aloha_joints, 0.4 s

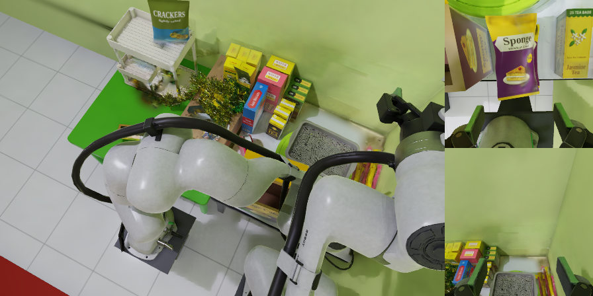R joints 0 -61 -4 -130 0 134 -2, 370 -290 741, 91 0 -42, 0 -100 0, 91. L joints -32 13 -43 -124 25 133 -91, 183 -287 166, 17 0 -99, 2 -100 0, 91. Camera -68 -78 1239, 35 17 -92, 43 -90 0
[-0.558, 0.224, -0.753, -2.160, 0.439, 2.316, -1.585, 1.00, 0.009, -1.071, -0.076, -2.267, -0.004, 2.335, -0.031, 1.00]

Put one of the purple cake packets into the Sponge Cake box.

[-0.604, 0.337, -0.694, -2.175, 0.575, 2.399, -1.689, 1.00, 0.009, -1.071, -0.076, -2.267, -0.004, 2.335, -0.031, 1.00]
